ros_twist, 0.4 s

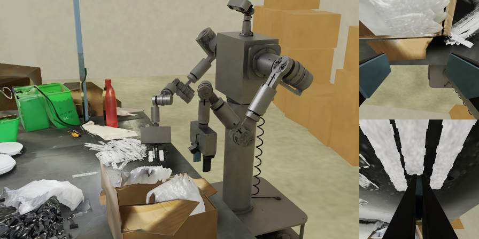R 433 -73 16, 10 34 -94, -96 29 0, 0. L 396 412 194, 3 1 -100, 0 -100 -1, 82. Camera 949 1674 876, -32 -88 -34, -94 34 0

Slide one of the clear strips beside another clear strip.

right_twist: {linear: {x: -0.031, y: -0.073, z: 0.049}, angular: {x: -0.13, y: 0.03, z: 0.01}}
right_gripper: {position: 0.041}
left_twist: {linear: {x: 0.000, y: 0.000, z: 0.000}, angular: {x: 0.00, y: 0.00, z: 0.00}}
left_gripper: {position: 0.082}
